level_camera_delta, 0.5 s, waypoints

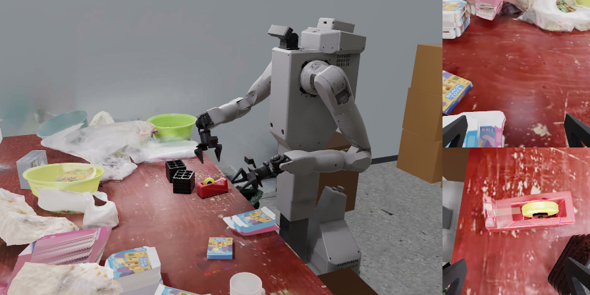R -55 771 1917, 21 83 -52, -91 -3 -42, 89. L 72 752 1577, -87 36 -32, -35 -1 94, 89. Camera 920, 0 34 94, 100 0 0

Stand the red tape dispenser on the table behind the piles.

R493503472523430523500
